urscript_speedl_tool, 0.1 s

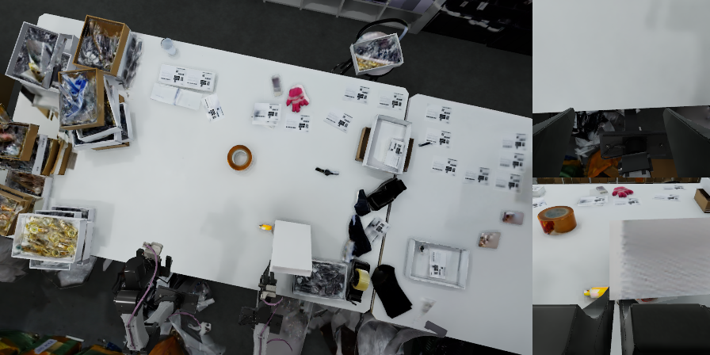R 17 1311 -328, 17 -8 98, 99 1 -17, 4. L -453 1196 -281, 13 88 46, 97 -1 -25, 87. Camera 1503, 0 100 5, 100 0 0

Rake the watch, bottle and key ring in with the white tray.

speedl(in_tool([0.119, 0.037, 0.168, -0.05, 0.20, 0.01]), a=5) # right
rq_move(255) # right
speedl(in_tool([0.000, 0.000, 0.000, 0.00, 0.00, 0.00]), a=5) # left
rq_move(0) # left
